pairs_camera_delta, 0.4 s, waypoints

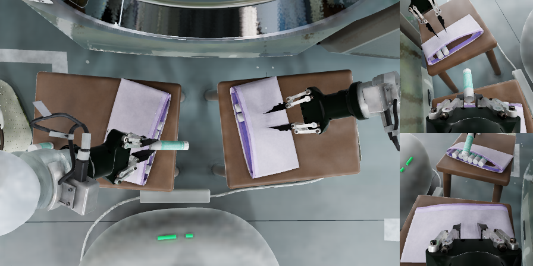R 152 -28 678, -73 16 67, -25 -97 -5, 30. L -91 24 607, 50 -15 85, -22 93 30, 18. Camera 956, 6 3 -100

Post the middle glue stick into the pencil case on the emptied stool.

R: position x=+0 y=+0 z=+0 rotation rx=+0.0 ry=+0.0 rz=+0.1 grip=-1 | L: position x=+70 y=-5 z=+53 rotation rx=-10.4 ry=+19.5 rz=-16.2 grip=-18
